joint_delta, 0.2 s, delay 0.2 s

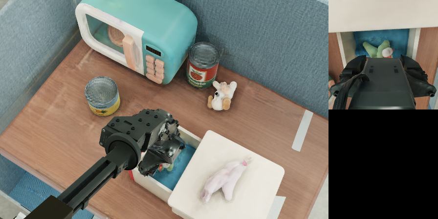R joints 4 1 31 -1 51 94, 283 19 85, 9 -1 -100, -100 -2 -9, 56. Camera 88 -125 765, 36 25 -90, 57 -82 0

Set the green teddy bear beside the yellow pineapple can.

R500511504500488508485
